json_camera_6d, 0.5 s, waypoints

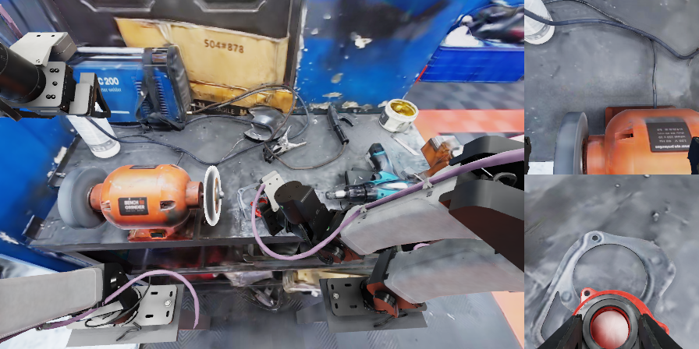R 8 76 584, -51 -17 84, 78 -49 38, 31. L -321 -109 382, -3 15 99, 100 -1 3, 90. Camera 563, 3 -57 -82
{"right": {"position": [0.008, 0.076, 0.584], "rotation": [-0.352, -0.853, -0.385, 0.784, -0.494, 0.377], "gripper": 0.031}, "left": {"position": [-0.321, -0.109, 0.382], "rotation": [-0.015, -0.989, 0.148, 0.999, -0.010, 0.033], "gripper": 0.090}}

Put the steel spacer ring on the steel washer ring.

{"right": {"position": [0.007, 0.076, 0.584], "rotation": [-0.352, -0.853, -0.385, 0.784, -0.493, 0.377], "gripper": 0.048}, "left": {"position": [-0.321, -0.109, 0.382], "rotation": [-0.015, -0.989, 0.148, 0.999, -0.011, 0.033], "gripper": 0.090}}
